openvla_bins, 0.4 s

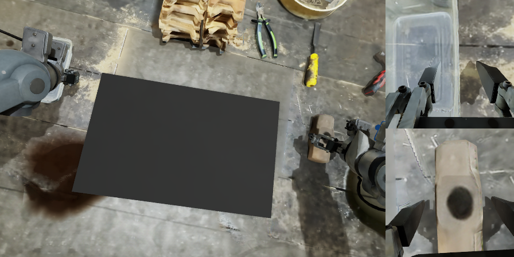R 388 29 718, 0 -21 98, 97 25 5, 86. L -356 -157 678, -21 -26 94, 95 19 26, 46. Camera 699, 10 -20 -97

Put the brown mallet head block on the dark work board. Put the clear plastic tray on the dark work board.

128 126 134 129 128 129 113 127 127 133 127 128 129 2
